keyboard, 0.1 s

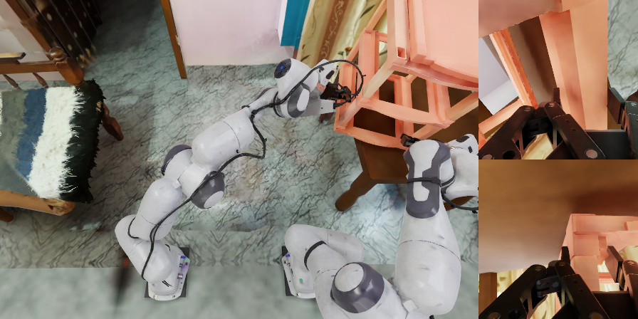R 620 775 527, 4 60 80, -98 -13 14, 42. L 396 752 688, 79 60 15, -60 69 39, 53. Camera 1232, -1 87 49, 100 1 0

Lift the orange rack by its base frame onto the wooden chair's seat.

R> d11 f2 s5 q1 x39 L> d9 f2 s8 q1 x40
